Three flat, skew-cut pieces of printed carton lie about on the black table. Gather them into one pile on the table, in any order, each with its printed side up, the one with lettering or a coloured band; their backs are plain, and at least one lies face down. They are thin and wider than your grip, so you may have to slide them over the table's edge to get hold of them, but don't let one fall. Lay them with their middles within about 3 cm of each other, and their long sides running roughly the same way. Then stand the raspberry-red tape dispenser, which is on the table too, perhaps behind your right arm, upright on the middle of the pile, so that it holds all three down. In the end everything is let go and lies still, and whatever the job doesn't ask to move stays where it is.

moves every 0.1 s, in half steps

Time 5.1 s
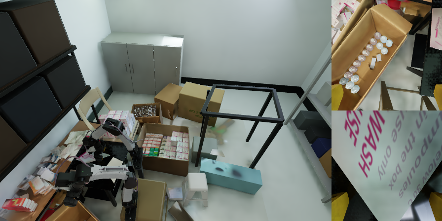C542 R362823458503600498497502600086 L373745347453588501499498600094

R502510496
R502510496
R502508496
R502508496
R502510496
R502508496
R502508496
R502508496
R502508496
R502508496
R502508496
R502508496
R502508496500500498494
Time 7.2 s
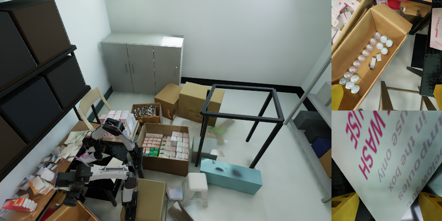C542 R361823458502600498496502600063 L373745347453588501499498600094

R506508500500500496494
R504500502500500498494
R502490502500500500504
R498484502500500502500
R494478504500500504500
R488468505501500510500
R484456505501500514500
R488426495500500506500
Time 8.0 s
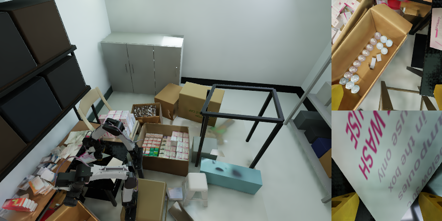C542 R362823457504600498496502600063 L373745347453588501499498600094

R489396485500502498500
R467390460500496506500
R444402442501492518500
R453426453501494520500
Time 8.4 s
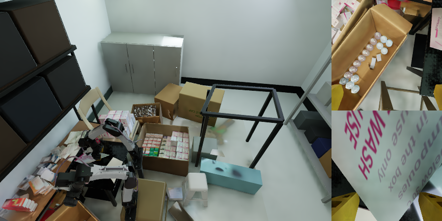C542 R362814450511599499492502600063 L373745347453588501499498600094

R458442449499496518500
R458452441499498516500
R453454429499496516500
R452462423499494514500
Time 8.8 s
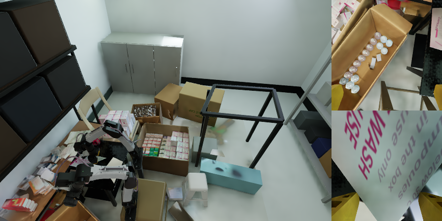C542 R359810440508600500487501599063 L373745347453588501499498600094

R456470421499496510500
R461472427499496508500
R459474425497496510500
R458476421497494510500
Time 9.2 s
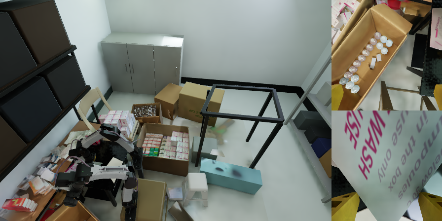C542 R355811428508600501482501598063 L373745347453588501499498600094

R461476431497496510500
R466490440497498508500
R469498452495500508500
R471504458495500508500
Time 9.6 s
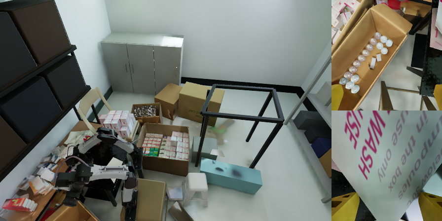C542 R353815419509600502479500598063 L373745347453588501499498600094

R472492468495500510500
R472490478495500510500
R473490486495502512500
R475494488495502510500
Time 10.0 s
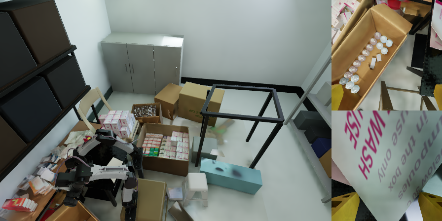C542 R352818417507600501479500598063 L373745347453588501499498600094

R483498491495502508500
R489500493496500504500
R494502494
R496504494
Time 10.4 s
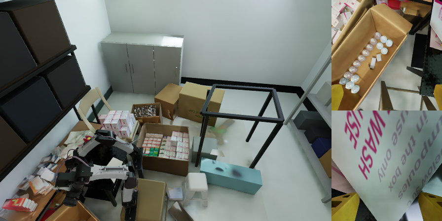C542 R351820416506600501479500598063 L373745347453588501499498600094

R496504494
R496500496
R496494494
R496490494
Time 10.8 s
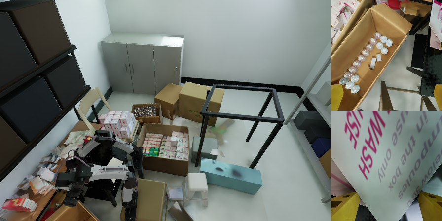C542 R351821416506600501479500598063 L373745347453588501499498600094

R496490494
R496490494
R496488494
R496488496
R496490496
R496490496
R496490496
R496490498
R496490498
R496490498
R496490498
R496490498
R496490498
R496492498
R496492498
R496492498
R496494498
R496496498
hold
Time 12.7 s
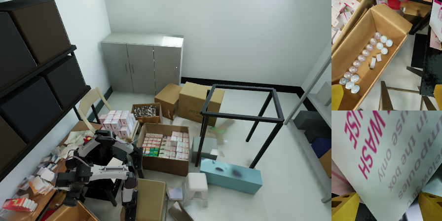C542 R350821416505600500479501598063 L373745347453588501499498600094

hold
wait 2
R498498500500500502514 L500500500500500500460
R498498500500500502510 L500500500500500500460
L500500500500500500478
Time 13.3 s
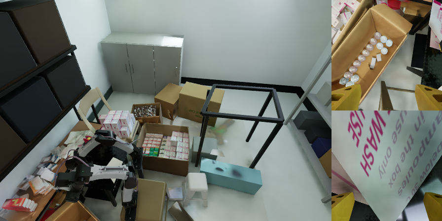C542 R350820416505600500479501598073 L373745347453588501499498600055

hold
hold
hold
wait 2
R500498500 L508528505514500501500
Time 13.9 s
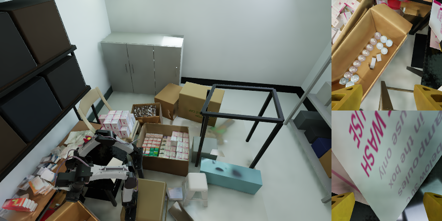C542 R350820416504600500479501598073 L373746347453588501499498600053

R498494500500500502500 L519556513530500502500
R498494500 L519546517530500502500
R496484498498500504500 L522538527535502508500
R494478498498500506500 L520542531541504511500
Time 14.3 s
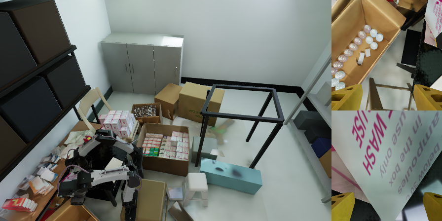C542 R350819416502600499479501598073 L376757347456589513495483598053

R496482498 L520536527535504510500
R500470502500500498500 L516538531537506509500
R506458504503500492500 L516542533541508511500
R502462502502500494500 L516532529535508510500
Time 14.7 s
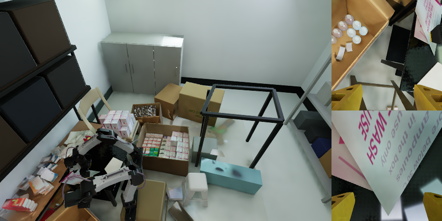C542 R350813416503600500479501598073 L381768350457586529492464593053

R519480517502488498500 L512530529535508510500
R549496535506476496500 L512534527537508511500
R561504542508472493500 L514534525533506510500
R568512549509466491500 L512536525535508510500
